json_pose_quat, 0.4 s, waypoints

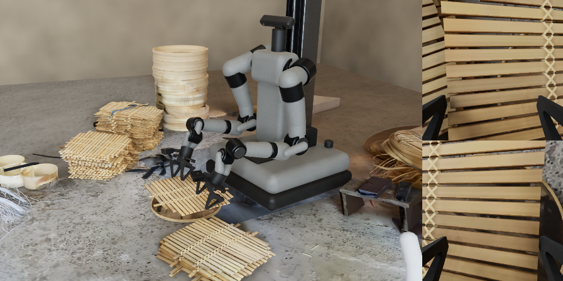R 446 -139 112, 48 18 -86, -4 -97 -23, 90. L 474 106 117, 44 -28 -85, -16 -96 23, 90. Base. Camera 1276 1375 908, -52 -78 -34, -83 55 0
{"right": {"position": [0.446, -0.139, 0.112], "rotation": [0.105, -0.963, 0.049, -0.245], "gripper": 0.090}, "left": {"position": [0.474, 0.106, 0.117], "rotation": [0.135, 0.961, -0.053, 0.235], "gripper": 0.090}, "base": [0.000, 0.000, 0.000]}

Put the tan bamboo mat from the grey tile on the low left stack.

{"right": {"gripper": 0.089}, "left": {"rotation": [0.135, 0.961, -0.053, 0.234], "gripper": 0.089}, "base": [0.013, 0.007, 0.037]}
